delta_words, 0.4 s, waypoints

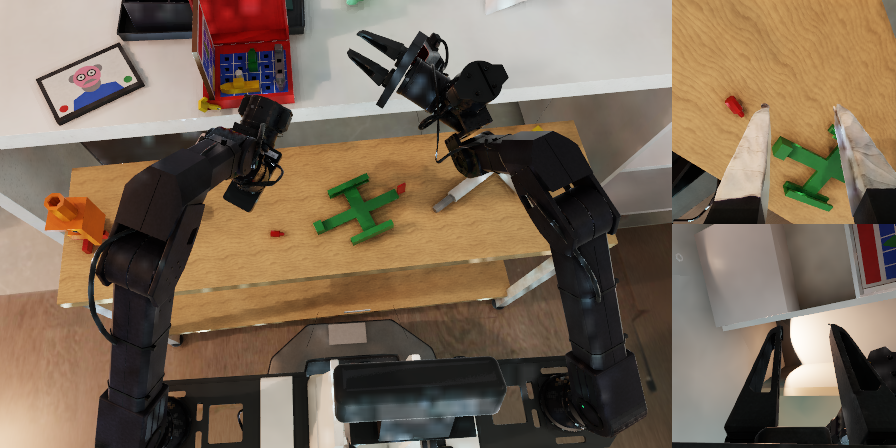R 39 546 513, -85 -25 47, -39 89 -24, 31. L -141 766 395, -5 95 31, 48 -25 84, 38. Camera 705, 0 93 38, 100 0 0

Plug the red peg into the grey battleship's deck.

R right 0 tipaway 0 open 1 L right 5 down 56 near 36 tipnear 16 ccw 17 tipright 17 open 1
